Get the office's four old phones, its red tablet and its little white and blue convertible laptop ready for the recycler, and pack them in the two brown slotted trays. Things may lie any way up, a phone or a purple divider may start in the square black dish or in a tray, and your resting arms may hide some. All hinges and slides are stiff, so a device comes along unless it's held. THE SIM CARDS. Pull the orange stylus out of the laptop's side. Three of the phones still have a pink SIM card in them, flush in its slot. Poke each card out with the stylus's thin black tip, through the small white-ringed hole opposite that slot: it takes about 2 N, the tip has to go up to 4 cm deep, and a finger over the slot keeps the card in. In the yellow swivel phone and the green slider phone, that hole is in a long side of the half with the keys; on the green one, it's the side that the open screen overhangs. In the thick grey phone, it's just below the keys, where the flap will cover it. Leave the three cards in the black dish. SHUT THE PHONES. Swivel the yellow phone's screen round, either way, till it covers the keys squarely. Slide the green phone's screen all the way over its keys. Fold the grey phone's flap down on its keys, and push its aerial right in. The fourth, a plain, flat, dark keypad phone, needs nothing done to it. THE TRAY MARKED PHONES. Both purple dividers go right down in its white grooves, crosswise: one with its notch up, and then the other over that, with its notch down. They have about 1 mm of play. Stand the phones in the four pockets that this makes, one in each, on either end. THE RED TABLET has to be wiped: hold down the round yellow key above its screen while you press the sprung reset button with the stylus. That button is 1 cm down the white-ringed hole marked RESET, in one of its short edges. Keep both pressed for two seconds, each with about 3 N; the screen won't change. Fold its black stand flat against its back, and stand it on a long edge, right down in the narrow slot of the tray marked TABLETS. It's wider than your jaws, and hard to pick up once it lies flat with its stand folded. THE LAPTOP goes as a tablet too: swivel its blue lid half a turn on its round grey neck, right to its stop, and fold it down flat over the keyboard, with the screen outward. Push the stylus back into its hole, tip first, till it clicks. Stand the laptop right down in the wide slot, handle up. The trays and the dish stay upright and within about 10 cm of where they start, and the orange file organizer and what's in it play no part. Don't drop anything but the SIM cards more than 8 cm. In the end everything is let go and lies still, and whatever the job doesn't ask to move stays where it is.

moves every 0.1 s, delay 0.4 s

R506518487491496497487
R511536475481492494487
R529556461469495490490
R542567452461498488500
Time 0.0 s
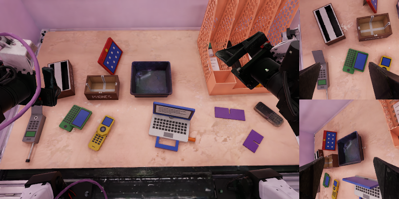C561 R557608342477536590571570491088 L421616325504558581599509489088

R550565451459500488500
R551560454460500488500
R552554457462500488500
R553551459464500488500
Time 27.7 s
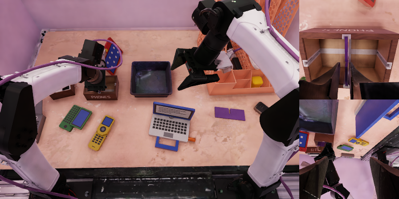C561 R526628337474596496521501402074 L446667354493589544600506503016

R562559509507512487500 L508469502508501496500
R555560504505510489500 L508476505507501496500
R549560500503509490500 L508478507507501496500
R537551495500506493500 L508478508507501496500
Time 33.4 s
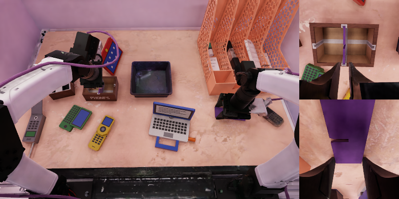C561 R571676329500600500488500401047 L448654351496587550600502503016

hold
R498501500
R498501500
R499501500
R499501500
R499491492497500501490 L504498490494512497518
R499481485494500501490 L509495480488523494518
R499473487495496500490 L517486472484539489513
R499465488496493500490 L522474470483548483500
R497457504502485500490 L521461479486550479500
R496452516508478499490 L521458482488549478500
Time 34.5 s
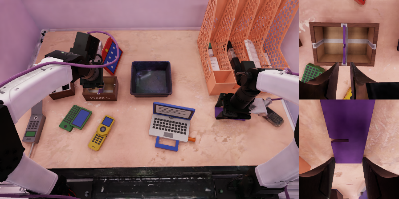C561 R571676329500600500488500401047 L448655349498588548600503499027

R492450525511472498490 L520462490490545480500
R490450528513470498490 L519466496491540481500
R489454524512470497490 L514472502493531485500
R491460519510472496490 L509477506496522489500
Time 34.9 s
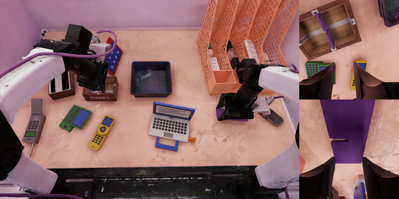C561 R571671327500600495493495400047 L453648344524592530592489461034

R493466514508473495490 L505486500497514492500
R493469512507474495490 L503491496497508494500
R494470513507471494490 L502494495497504494500
R494471515508468493490 L502495498498502494500
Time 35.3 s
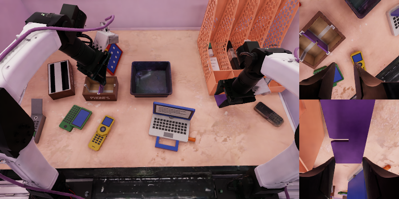C561 R568660336500600507518507402047 L457638346543589513571476433034

R488466527513460493490 L503494501499501494500
R482459539518453493490 L503494502499501495500
R479457542520448490490 L503495502499501496500
R479457543521445487490 L502497501499501497500
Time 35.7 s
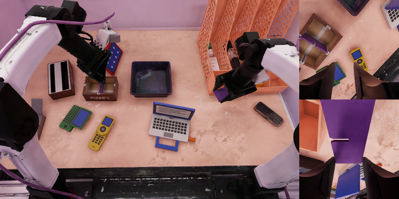C561 R567654337501600509539508408047 L458637346546589508564473428034

R476458545523444485490 L501500499
R475458548526443483490
R472459549528444481490
R470459549529444480490
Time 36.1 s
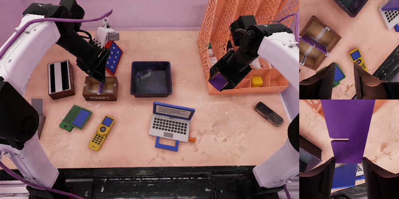C561 R561645347499597523573516433047 L458635346549587507563471428034

R466460549531446478490
R464460548532447477490
R460461546534448476490
R457460545536449476490
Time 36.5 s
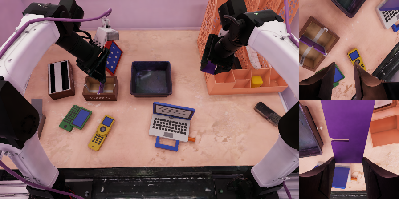C561 R553637358493592539598514483047 L459635346550586506562469428034

R453459543539451476490
R449460540540453476490
R446465533541455474490
R443466527543457474490
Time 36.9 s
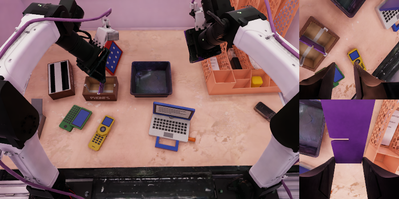C561 R541632368485583553593494535047 L459635346550586506562469428034

R440468519544459475490
R439467513544461477490
R440464507544465479490
R442459504544469482490
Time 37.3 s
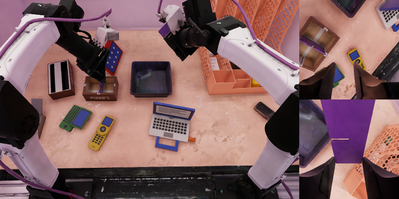C561 R526629375473571565563462568047 L459635346550586506562469428034

R445460500543473485490
R448461496542475487490
R452469492538478489490
R454477488535481490490
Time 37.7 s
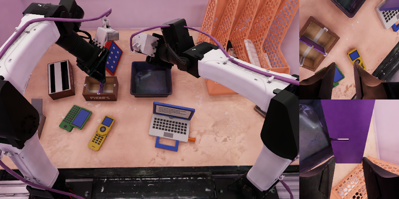C561 R509635374461561569520432571047 L459635346550586506562469428034

R459480489531484493490
R463482490528487494490
R469481492525490496490
R472477493524492498490
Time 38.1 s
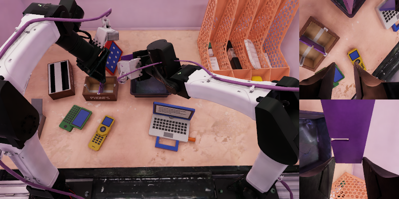C561 R495636369450548572490414550047 L459635346550586506562469428034

R474479491522492500490
R475484490521493500490
R478495487515494499490
R479504486511494499490
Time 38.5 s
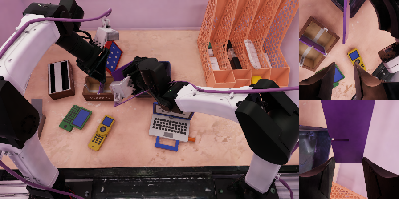C561 R486640364445542572475409533047 L459635346550586506562469428034

R485497490508496501490
R489487496508498503490
R492478502508499505490
R493473503508500506490
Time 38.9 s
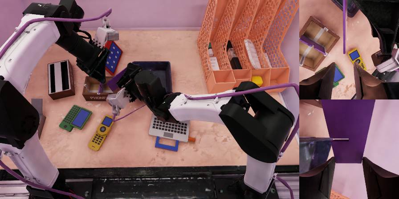C561 R480645359441536572466408519047 L458635346550586506562469428034

R493475503507500506490
R493477502506500506490
R493479502505500505490
R494483501504500504490
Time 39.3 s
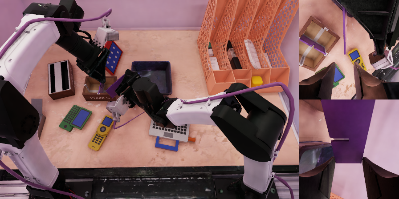C561 R478649357440537571463409516047 L458635346550587506562469428034

R496486501503500503490
R497488502502500502490
R498490502
R498492502
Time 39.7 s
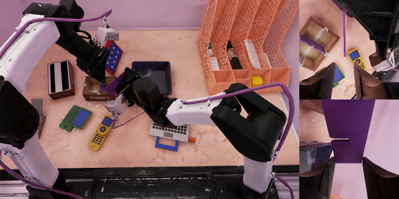C561 R478646357439533572465407513047 L458635346550587506562469428034

R499494501
R500497500
hold
hold
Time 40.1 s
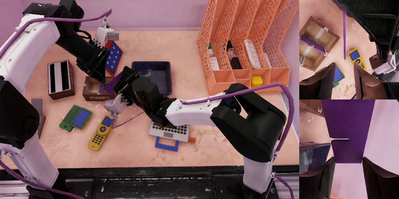C561 R477644357439531572466407512047 L458635346550587506562469428034

L505507501
L509512502501501500500
L511515502
L511518500
L511516500
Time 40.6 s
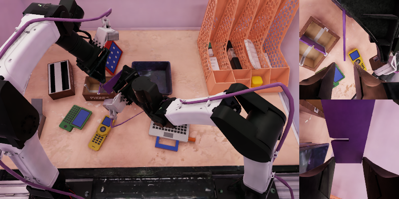C561 R476643357438530573467406511047 L458635346550587506562470428034

R501498500 L511514499
R501497500 L508512498
R500497500 L508511497
L508512497
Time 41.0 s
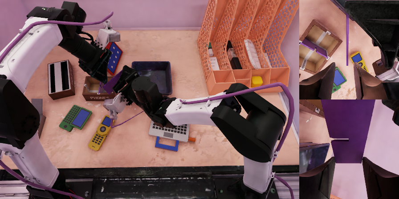C561 R476644357438531573467406512047 L459638347550586508562471427034

L508513497
L508512496
L506510496
L505507496
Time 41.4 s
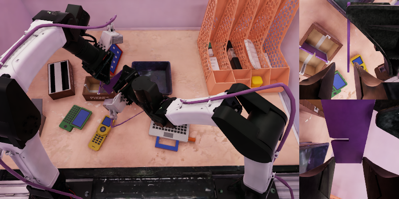C561 R477643357438531573467406511047 L461641348550586508562471427034

L504506496
L504505495
L504506495
L504505495
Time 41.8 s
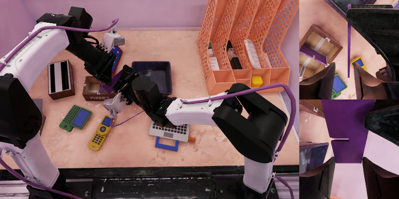C561 R477643357438531573467406511047 L462643348550586509562471427034

L502503497
L501501499
L499500500501500501466
L499500500501500501466
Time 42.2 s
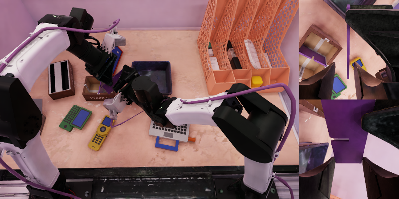C561 R477643357438531573467406511047 L463643348550586508562471427034

L500500500501500500478
L499499501
L499498501
L499498501
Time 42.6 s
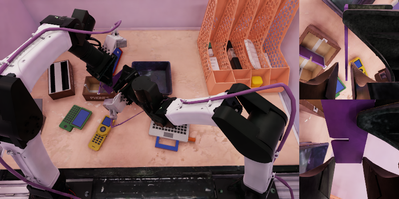C561 R477643357438531573467406512047 L464644347550587507562470427013

R500498501 L499497501
R499498501 L499497501
R499498501 L500497501
R499498501 L500497501
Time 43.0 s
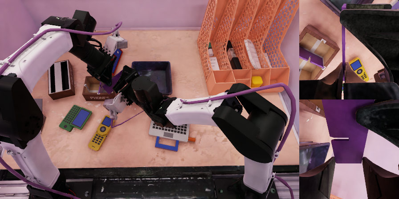C561 R477643357439532572466407512047 L464645347550587506561470427004

R499498501 L500498501
R499498501 L499498501
R499498501 L499498501
R499498500 L500498501
L500498501
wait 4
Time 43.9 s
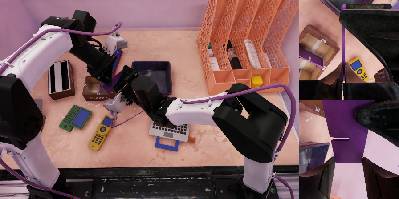C561 R477643357439531572466407512047 L464645347550587507561470427004

R500500500500500501522 L481500499501513508497
R500500500500500501522 L462501498502525516497
R506500495498500498521 L446497504506541521497
R513504490495501493500 L438498507505551523497
R517490484496500494500 L443500512506550519497
R520475479498500497500 L452499516507547515497
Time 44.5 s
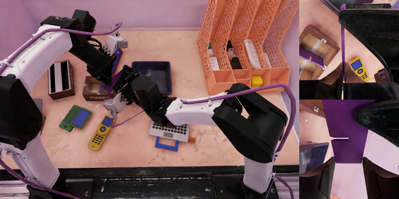C561 R476642357438530573467406511057 L463644347548588507559474424004

R517483481498500497500 L469509515507535509497
R512500486496500495500 L481518517509523505497
R509523491494501492500 L489532501503514502497
R508536493492501490500 L492539488498508501497
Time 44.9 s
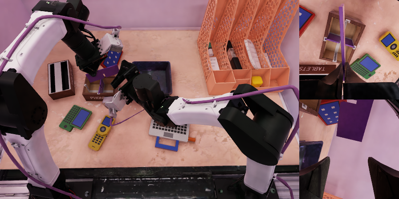C561 R477636356437527573470405509068 L448640355530595506529497404004

R508535493492501490500 L494521489499505500497
R508535493492501490500 L496503496502503498497
R507532494493501491500 L497493502503502498497
R505522496495500493500 L497493499501502498497
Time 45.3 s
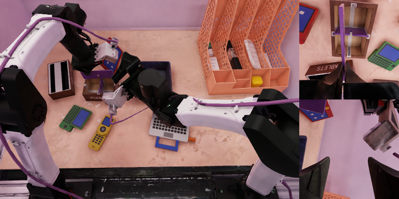C561 R479625354436520574475403505068 L443648357525597504507502400004

R503512498497500496500 L497496495
R501505499 L496497494
L497497494
L499497495
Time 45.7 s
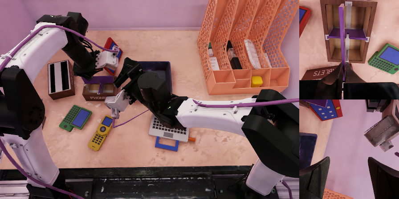C561 R481631353438528573469405510068 L442651356524597505505504400004

L501497494
L503498495
L503498497
L502499499
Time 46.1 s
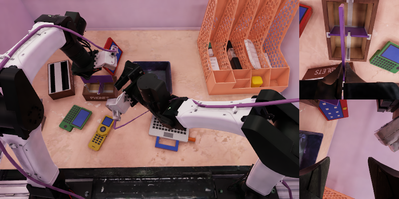C561 R481634352439531572466407512068 L441651357524597506504505400004

hold
hold
hold
hold
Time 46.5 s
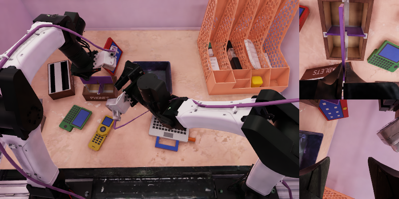C561 R481634352439531572466407512068 L441651355525597504503503400004

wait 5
L502502501498501498497
L504505500496503496497
L504507499495503496497
L502511497494503497497
L501515495494502499497
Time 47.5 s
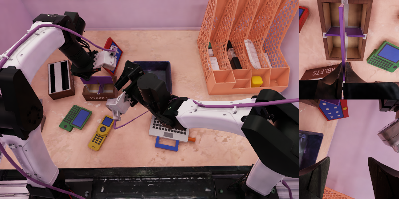C561 R481634352439531572466407512068 L442650355526597504503503400004

L500516495494501499497
L500515496495501500497
L500515496495501500497
L499514496495501500497
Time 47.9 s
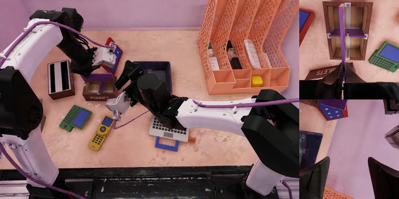C561 R481634352438531572467406512068 L443648356529596504501504400004

L499511496496500500497
L499506497
L500502497
L500502497
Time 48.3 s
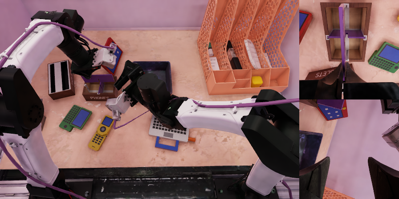C561 R481634352438531572467406512068 L443649356530595503501503400004

L500502497
L500501498
hold
hold
hold
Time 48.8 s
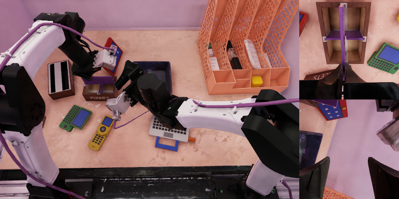C561 R481634352438531572467406512068 L443652355530596500500500400004

L500502500499500500497
L500505500
L500505500
L500507500498500500497
L500509501497500501497
L500509502
L500507502
L500506502
L499508502
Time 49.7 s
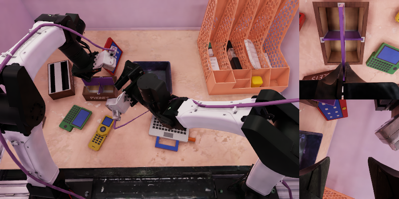C561 R481634352438531572467406512068 L443653355530596498500498400004

L499509502
L499512503
L499515503
L499516503
L500500500500500500497
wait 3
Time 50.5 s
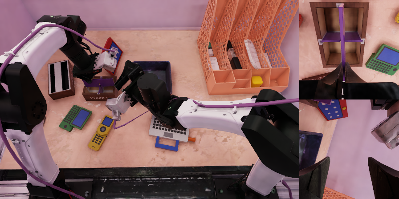C561 R481634352438531572467406512068 L443654354530595497501497400004

L500502502
L500504503499501502497
L500507503
L500510503
L500511503
L500514503
L500517503
L500518503
L500521503
L500524502
L500525502
L500500500500500500497
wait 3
L501494502502501501497
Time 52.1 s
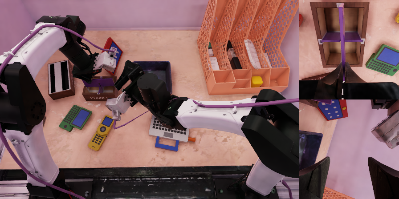C561 R481634352438531572467406512068 L443654354530595497501497400004

L501488503503501501497
L501488503503501501497
L501488503503501501497
L501489504504501501497
L501489505504501501497
L501490504504501501497
L501491503503501501497
L500493501
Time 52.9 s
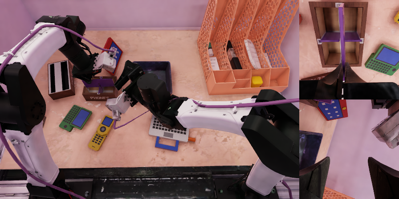C561 R481634352438531572467406512068 L442654354530595497501496400004

L499494501
L499495501
L499496500
L500498500
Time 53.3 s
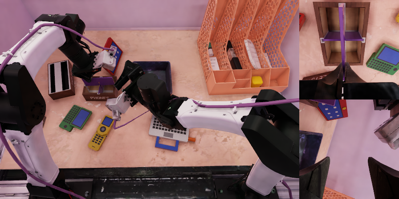C561 R481634352438531572467406512068 L442653355530595498501498400004

hold
hold
hold
hold
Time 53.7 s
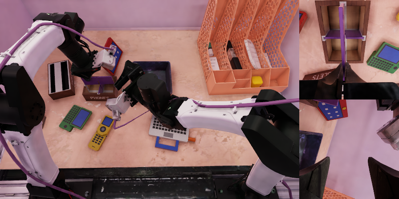C561 R481634352438531572467406512068 L442651355530596500501499400004

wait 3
L500504499
L500507499498500500497
L500507499
L500507499
L500507499
L500507499
L500507499
L500506499
L500506499
L500506499
L500506499
L500506499
L500504499
L500502499
hold
hold
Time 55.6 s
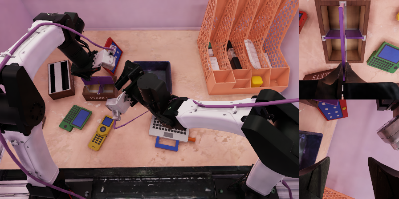C561 R481634352438531572467406512068 L442652355529596499501499400004

hold
hold
hold
hold
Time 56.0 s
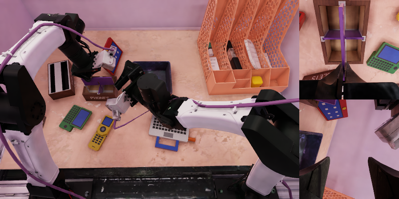C561 R481634352438531572467406512068 L442652355529596498501498400004

L500502500
L500505500499500500497
L500506501
L501508501498500501497
L501510501
L500510501
L500510501
L500513501
L500516501
L500517500497500501497
L500500500500500500497
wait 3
L497497503501499502497
L495494504502499503497
L497494503502499503497
L500494501502500504497
L501494501502500504497
L501494501502500503497
L500494502
L498494502
L498494502
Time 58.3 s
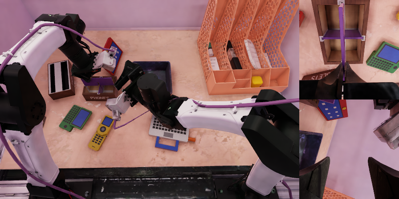C561 R481634352438531572467406512068 L442653355528596498500498400004

L498494502
L498494502
L499494502
L500494502
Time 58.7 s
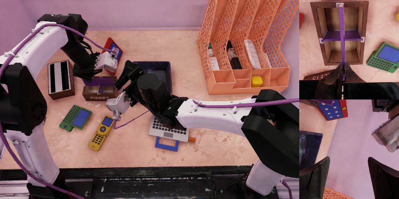C561 R481634352438531572467406512068 L443653355527596498499498400004

L500494502
L500494502
L500494502
L501494502
